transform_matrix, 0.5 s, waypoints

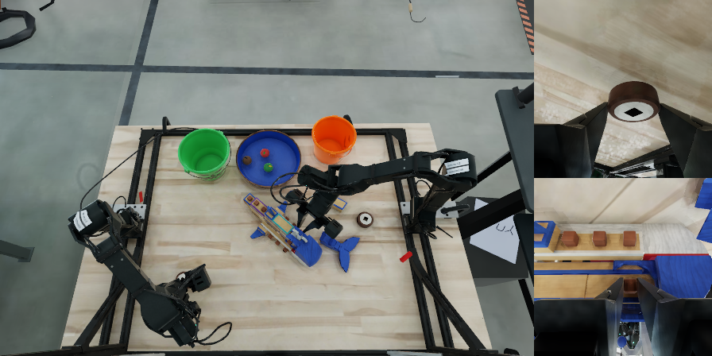R -29 -83 84, -51 49 -71, -70 -72 0, 13. L -168 273 50, 42 3 -91, -37 92 -15, 51. Camera -297 9 1021, 43 1 -90, -1 -100 -2
right matrix: 0.510 -0.696 -0.505 -0.029 -0.493 -0.718 0.492 -0.083 -0.705 -0.001 -0.709 0.084; gripper: 0.013
left matrix: -0.827 -0.372 0.422 -0.168 -0.399 0.917 0.028 0.273 -0.397 -0.146 -0.906 0.050; gripper: 0.051

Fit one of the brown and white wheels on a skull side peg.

right matrix: 0.507 -0.694 -0.511 -0.029 -0.491 -0.720 0.491 -0.083 -0.708 0.002 -0.706 0.084; gripper: 0.000
left matrix: -0.543 -0.800 0.254 -0.170 -0.830 0.466 -0.306 0.192 0.126 -0.377 -0.918 0.053; gripper: 0.036
